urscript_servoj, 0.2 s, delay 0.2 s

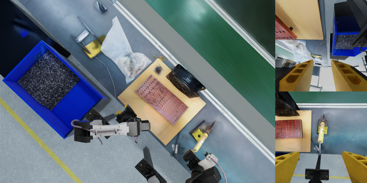R joints -12 78 97 -83 -7 -12, 279 -267 299, 46 3 -89, 3 -100 -1, 94. L joints -43 80 60 -87 -31 47, 176 183 141, 17 55 -82, -98 12 -13, 38. Camera 254 151 1415, 4 4 -100, 71 -71 0
servoj([-0.2054, 1.3561, 1.7009, -1.4552, -0.1179, -0.2045]) # right
rq_move(0) # right
servoj([-0.7528, 1.3902, 1.0419, -1.5208, -0.5370, 0.8231]) # left
rq_move(153) # left

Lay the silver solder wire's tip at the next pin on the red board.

servoj([-0.9464, 1.5096, 0.9414, -1.4937, -0.6069, 0.9143]) # left
rq_move(184) # left
